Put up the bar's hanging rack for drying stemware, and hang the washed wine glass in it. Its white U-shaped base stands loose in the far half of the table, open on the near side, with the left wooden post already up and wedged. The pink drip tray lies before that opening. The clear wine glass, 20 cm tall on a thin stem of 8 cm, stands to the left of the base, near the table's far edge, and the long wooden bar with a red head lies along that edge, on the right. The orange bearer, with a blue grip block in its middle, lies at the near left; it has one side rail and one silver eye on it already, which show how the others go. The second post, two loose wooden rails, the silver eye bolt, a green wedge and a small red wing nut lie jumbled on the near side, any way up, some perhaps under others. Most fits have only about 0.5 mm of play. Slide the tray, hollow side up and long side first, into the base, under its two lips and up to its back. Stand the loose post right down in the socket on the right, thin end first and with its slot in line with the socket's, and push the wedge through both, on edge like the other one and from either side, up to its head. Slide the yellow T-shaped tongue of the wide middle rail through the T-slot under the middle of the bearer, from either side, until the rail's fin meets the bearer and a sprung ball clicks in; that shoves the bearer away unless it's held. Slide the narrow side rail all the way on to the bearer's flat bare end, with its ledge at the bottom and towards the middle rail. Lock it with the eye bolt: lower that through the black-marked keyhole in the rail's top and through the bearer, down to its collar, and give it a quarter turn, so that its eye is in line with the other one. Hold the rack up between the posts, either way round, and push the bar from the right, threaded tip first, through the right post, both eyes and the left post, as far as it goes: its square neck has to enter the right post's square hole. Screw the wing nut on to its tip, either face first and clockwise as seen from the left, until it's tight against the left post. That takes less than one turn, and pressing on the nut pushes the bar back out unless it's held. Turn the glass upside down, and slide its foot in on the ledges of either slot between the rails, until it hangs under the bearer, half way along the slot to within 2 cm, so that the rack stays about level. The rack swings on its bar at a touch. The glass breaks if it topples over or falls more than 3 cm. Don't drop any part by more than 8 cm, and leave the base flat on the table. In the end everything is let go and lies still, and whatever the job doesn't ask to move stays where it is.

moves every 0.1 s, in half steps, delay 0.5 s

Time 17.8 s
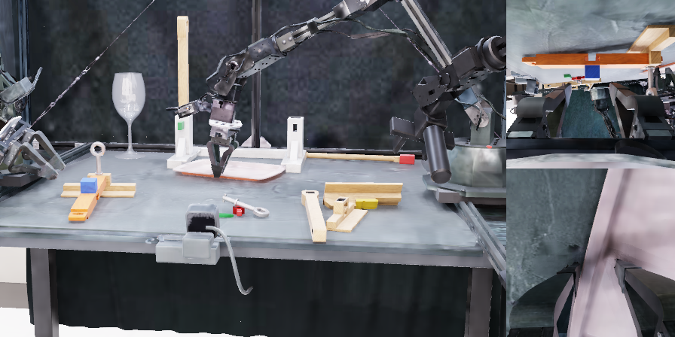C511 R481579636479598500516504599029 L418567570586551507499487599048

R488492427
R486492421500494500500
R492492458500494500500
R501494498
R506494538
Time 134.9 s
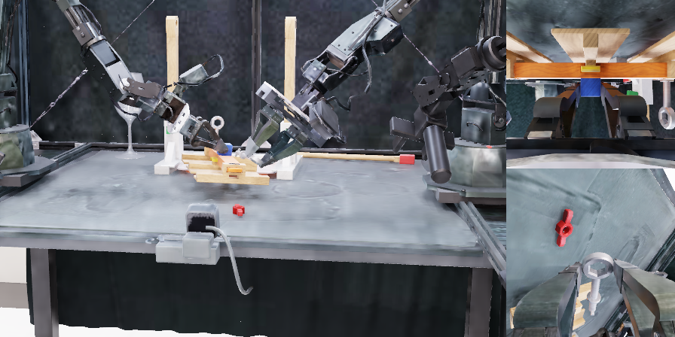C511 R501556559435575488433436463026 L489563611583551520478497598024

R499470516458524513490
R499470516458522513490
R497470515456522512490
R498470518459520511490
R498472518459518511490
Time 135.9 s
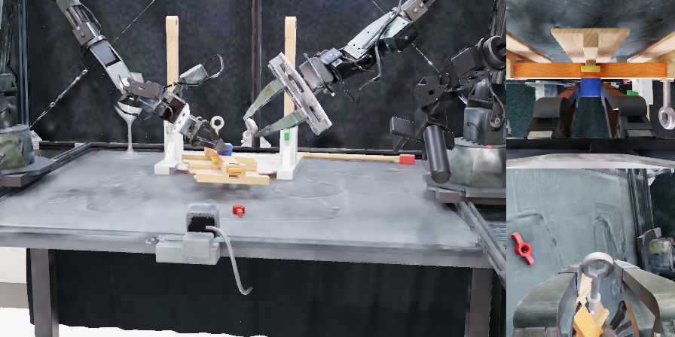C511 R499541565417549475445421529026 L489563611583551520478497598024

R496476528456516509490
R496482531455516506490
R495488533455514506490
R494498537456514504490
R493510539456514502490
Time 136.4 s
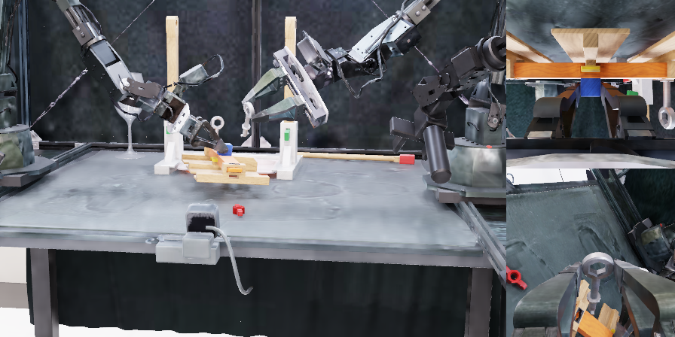C511 R498535569410534472456432559026 L489563611583551520478497598024

R493518539455514499490
R493522536453514498490
R493526536453512498490
R496528535453512498490
R496530535453510498490
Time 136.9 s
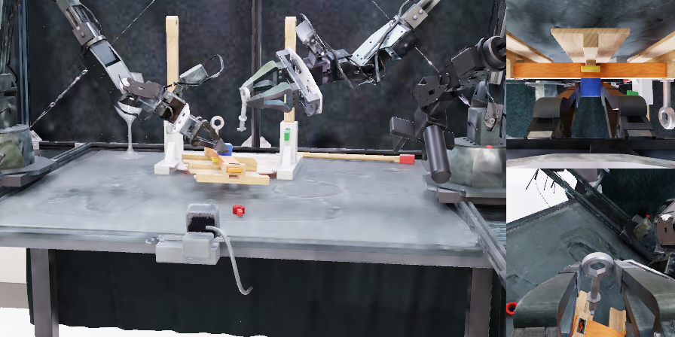C511 R496531576406519473467453582026 L489563611583551520478497598024

R496530531456508497490
R499526523469506499490
R500526514484504499490
R502526508492502497490
R502528508495502497490
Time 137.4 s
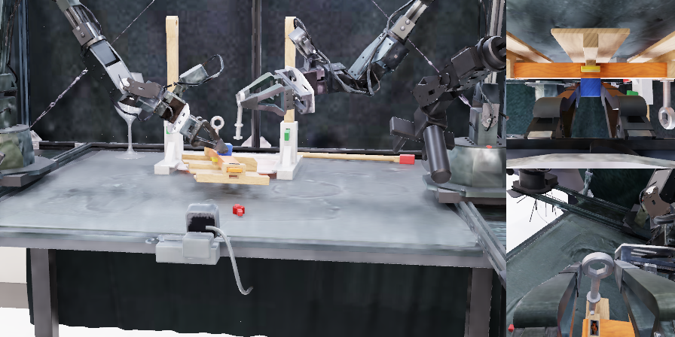C511 R494534583404511476475485596026 L489563611583551520478497598024

R502528508
R502528511496502499490
R502528511
R503522509
R504518508
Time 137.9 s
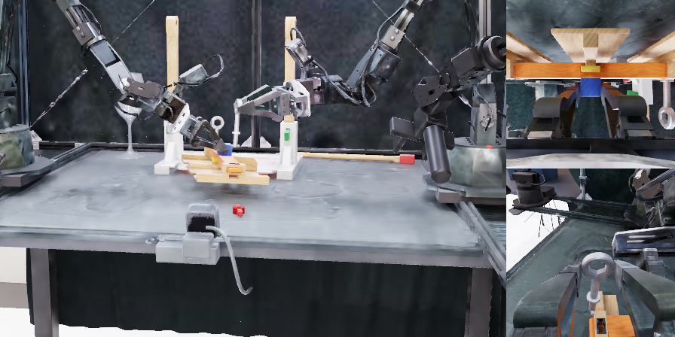C511 R493538586403508477477498597026 L489563611583551520478497598024

R503512507
R503512507
R506510506
R506508506
R504508505
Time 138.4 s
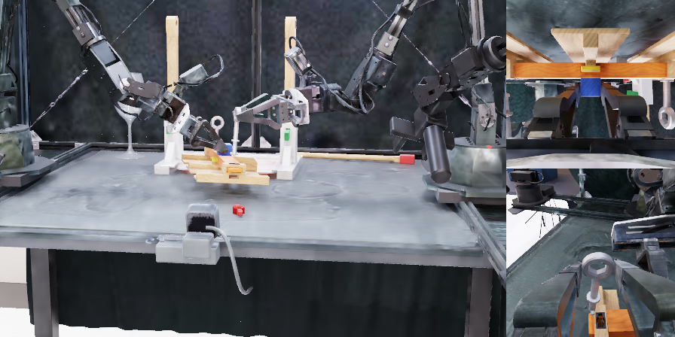C511 R493541587403507477477499597026 L489563611583551520478497598024

R502506504
hold
hold
hold
hold
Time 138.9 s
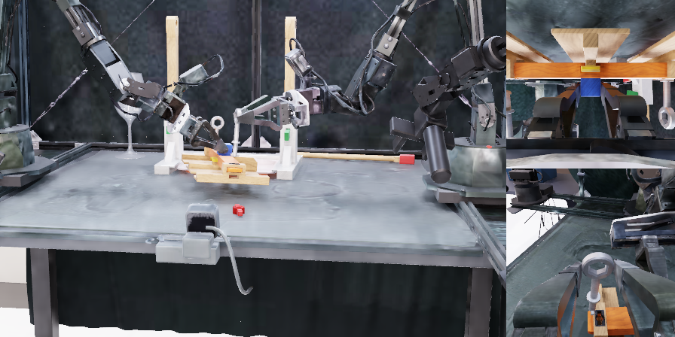C511 R493542587403507477477500597026 L489563611583551520478497598024

R500504500509502501490
R501510503519502503490
R500510500515502503490
R499506497
R500502493
R501500491
R499500490
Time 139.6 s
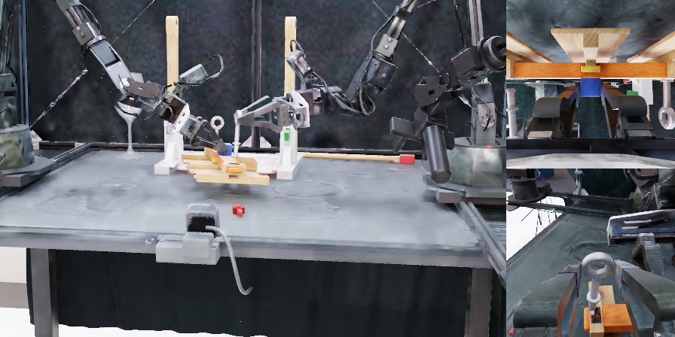C511 R493543589402508479479494598026 L489563611583551520478497598024

R499500490
R499498490
R501498496
hold
hold
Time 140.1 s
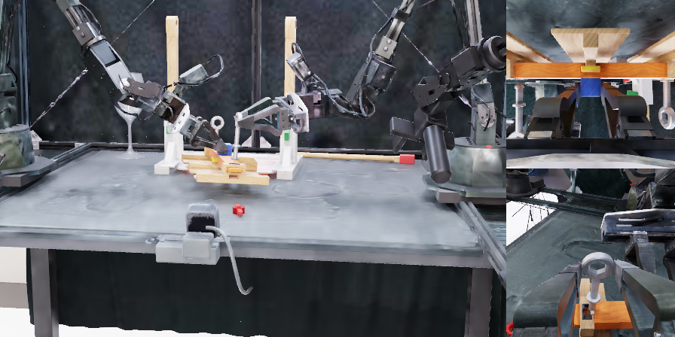C511 R494543589402508481480491598026 L489563611583551520478497598024

hold
R499504497
R498508496
R498514496
R498514499
R497514501
R497514501
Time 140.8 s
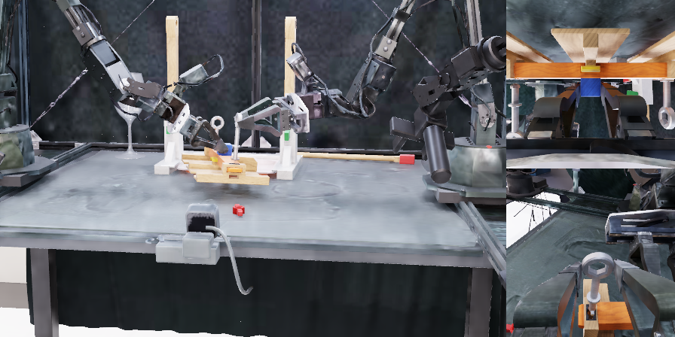C511 R493543588402507480479491597026 L489563611583551520478497598024

R499514502
R497516501
R497516501
R497518501
R497518501
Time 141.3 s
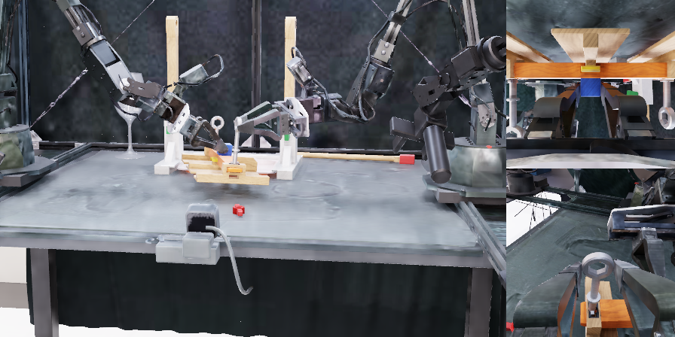C511 R493545588402507480479491597026 L489563611583552520478497598024

R496520499
R497520501
R498520499
R498520499499498497490
R498520499
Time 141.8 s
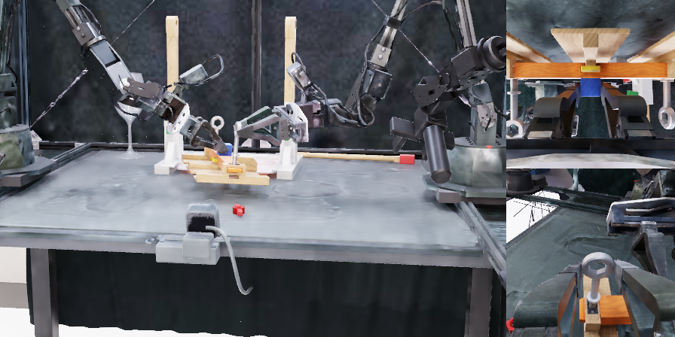C511 R493548588402507480479491597026 L489563611583552520478497598024

R498514499
R500512500
R500512500
R500510500
R500500500500500500490
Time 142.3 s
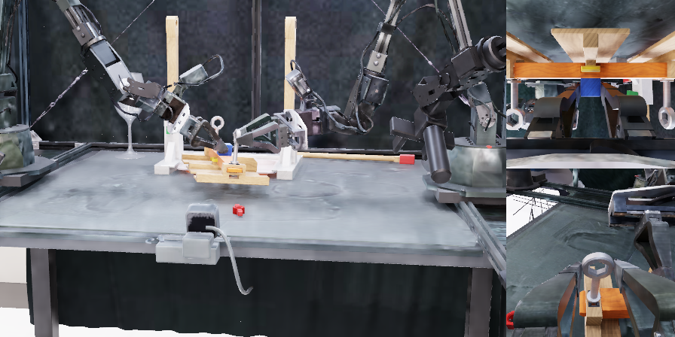C511 R493551588402507480479491597026 L489563611583552520478497598024

hold
hold
hold
R500502500500506500490
R500502500500512500490
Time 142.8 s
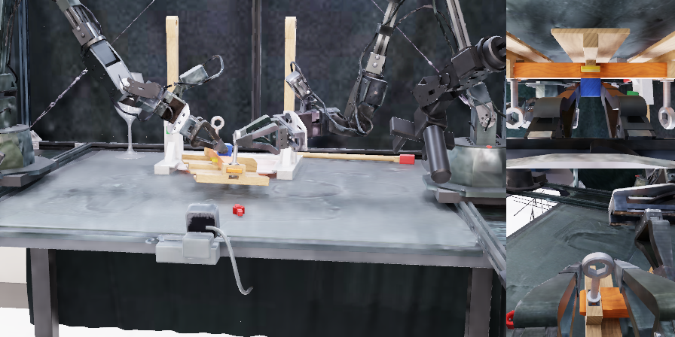C511 R493551588402507480479492597026 L489563611583552520479497598024

R501504498498520499490
R501502498496526499490
R501502503496532499490
R502500501496532499490
R502502501497532498490
R503502502497532498490
R502502501496534499490
R501502503494534498490
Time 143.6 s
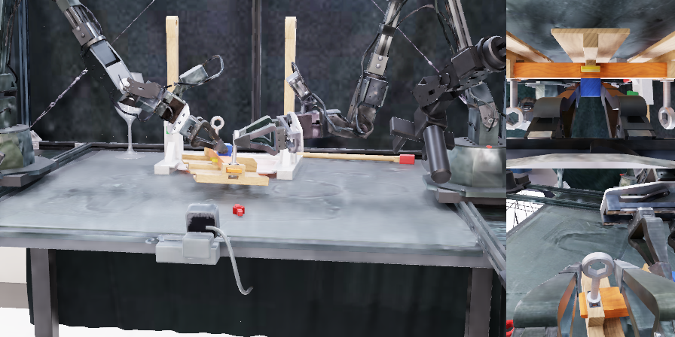C511 R492551588400506495494493600026 L489563611583552520478497598024

R500504500494534498490
R500502500496532499490
R500504500497532498490
R500502500497532498490
R500502500496532499490
